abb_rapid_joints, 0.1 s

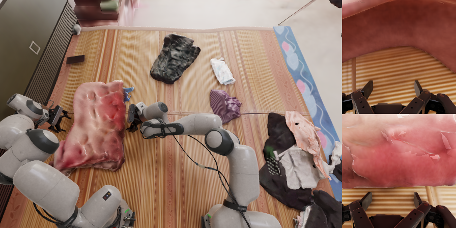R joints -1 77 53 -87 -27 165 -57, 530 311 19, -3 71 -70, 100 5 1, 89. L joints 54 52 -10 -80 -7 116 145, 495 717 17, -1 -37 -93, -99 10 -3, 89. Camera 75 5 1134, 44 1 -90, 6 -100 2
T_ROB_R: MoveAbsJ [-0.5,77.4,52.8,-87.4,-26.5,165.0,-57.3], vmax, fine, tool0;
T_ROB_R: g_MoveTo 89.0;
T_ROB_L: MoveAbsJ [53.5,51.6,-10.3,-80.5,-6.8,115.7,145.2], vmax, fine, tool0;
T_ROB_L: g_MoveTo 89.1;

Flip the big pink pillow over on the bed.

T_ROB_R: MoveAbsJ [3.5,78.3,52.4,-84.1,-25.8,164.7,-55.7], vmax, fine, tool0;
T_ROB_R: g_MoveTo 88.7;
T_ROB_L: MoveAbsJ [52.4,46.2,-10.8,-87.4,-6.8,116.7,143.0], vmax, fine, tool0;
T_ROB_L: g_MoveTo 89.0;
